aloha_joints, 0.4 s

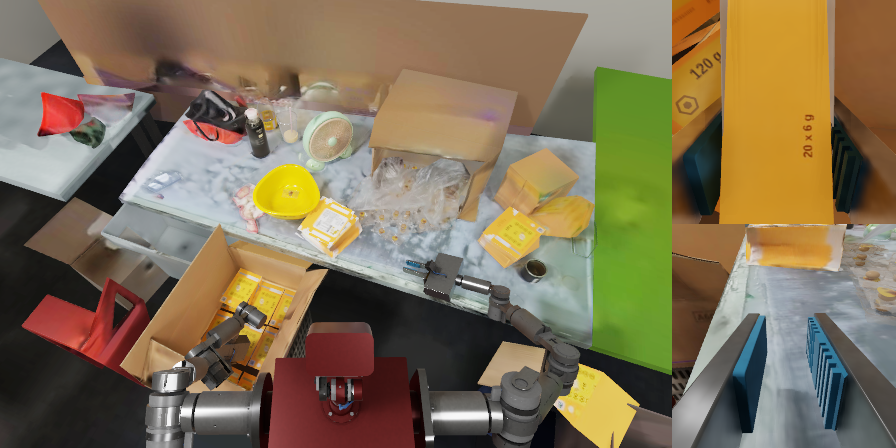R joints 145 -45 1 64 1 40 -121, 506 -226 36, 44 86 -26, 89 -45 0, 21. L joints -111 -85 138 -40 -21 96 120, 219 456 -248, -56 39 -73, -27 75 61, 36. Camera -148 -14 1264, 56 2 -83, 0 -100 -3
[-1.939, -1.485, 2.416, -0.702, -0.362, 1.677, 2.103, 0.48, 2.537, -0.789, 0.019, 1.118, 0.016, 0.700, -2.109, 0.28]

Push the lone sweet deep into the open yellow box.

[-1.953, -1.506, 2.418, -0.642, -0.358, 1.647, 2.113, 0.43, 2.537, -0.789, 0.019, 1.118, 0.016, 0.700, -2.109, 0.27]
